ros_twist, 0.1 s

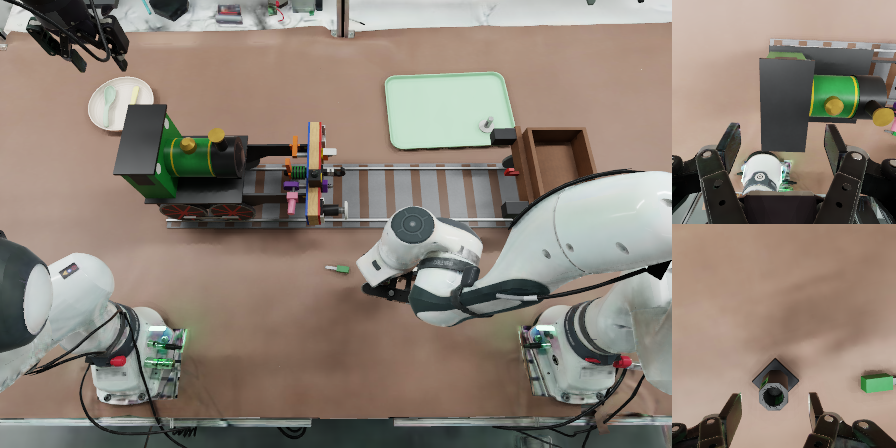R 140 -97 68, 0 1 -100, 20 98 1, 57. L 440 454 458, -1 0 -100, 3 -100 0, 70. Camera -92 21 1039, 35 1 -94, 0 -100 -1

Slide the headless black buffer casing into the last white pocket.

right_twist: {linear: {x: 0.004, y: 0.003, z: -0.084}, angular: {x: 0.00, y: 0.00, z: 0.00}}
right_gripper: {position: 0.056}
left_twist: {linear: {x: 0.000, y: 0.000, z: 0.000}, angular: {x: 0.00, y: 0.00, z: 0.00}}
left_gripper: {position: 0.070}
